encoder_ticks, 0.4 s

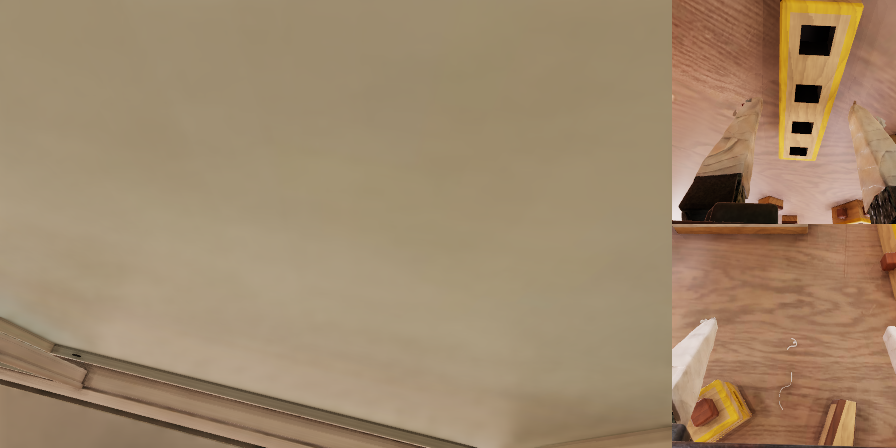R joints -5 130 -43 -45 63 -104, 142 -224 76, -10 85 -52, 100 7 -6, 100. L joints 3 114 -50 -32 6 53, 230 360 38, -9 14 -99, -84 -54 0, 48. Camera 521 97 952, -45 -9 -89, -19 98 0
1992,3525,1557,1541,2768,864,100,2078,3350,1478,1683,2114,2654,48

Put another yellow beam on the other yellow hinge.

1992,3525,1557,1541,2768,864,101,2080,3376,1454,1681,2111,2656,50
